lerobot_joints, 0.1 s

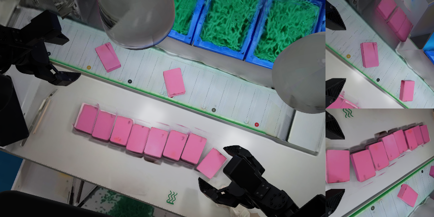R joints 2 -74 41 -125 -32 21 17, 291 -170 24, 24 59 -77, 93 -37 0, 90. L joints 1 33 -9 -125 -25 64 -68, 410 231 77, 34 -41 -85, -77 -64 0, 89. Camera 173 -80 998, 20 7 -98, 33 -94 0
{"right_j1.pos": 2.4, "right_j2.pos": -74.5, "right_j3.pos": 41.3, "right_j4.pos": -124.6, "right_j5.pos": -31.7, "right_j6.pos": 21.1, "right_j7.pos": 16.8, "right_grip.pos": 83, "left_j1.pos": 1.0, "left_j2.pos": 32.6, "left_j3.pos": -8.7, "left_j4.pos": -124.8, "left_j5.pos": -24.6, "left_j6.pos": 64.3, "left_j7.pos": -68.0, "left_grip.pos": 82}

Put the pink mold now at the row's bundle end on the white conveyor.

{"right_j1.pos": 2.3, "right_j2.pos": -73.5, "right_j3.pos": 41.8, "right_j4.pos": -123.4, "right_j5.pos": -30.2, "right_j6.pos": 20.2, "right_j7.pos": 17.3, "right_grip.pos": 79, "left_j1.pos": 1.0, "left_j2.pos": 32.6, "left_j3.pos": -8.7, "left_j4.pos": -124.8, "left_j5.pos": -24.6, "left_j6.pos": 64.3, "left_j7.pos": -68.0, "left_grip.pos": 83}
